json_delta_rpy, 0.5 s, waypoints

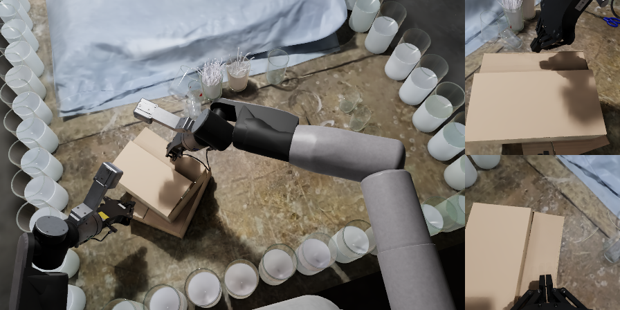R 564 92 179, 35 39 -85, 74 -67 0, 0. L 453 226 146, 38 -48 -79, -79 -62 0, 0. Camera 119 56 1093, 38 -11 -92, -29 -96 0

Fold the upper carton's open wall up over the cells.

{"right": {"position": {"x": 2.1, "y": -0.1, "z": 10.2}, "rotation": {"roll": 0.3, "pitch": -0.1, "yaw": 0.0}}, "left": {"position": {"x": -3.6, "y": 5.4, "z": 2.9}, "rotation": {"roll": 0.2, "pitch": 0.1, "yaw": 0.1}}}
